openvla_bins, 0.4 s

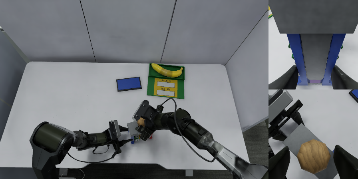R 32 132 773, -46 17 87, 49 -77 41, 60. L -26 213 896, 83 2 56, 27 86 -44, 46. Camera 952, 2 -46 -89

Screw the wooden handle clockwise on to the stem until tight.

128 129 128 128 100 75 143 128 128 128 128 128 128 0
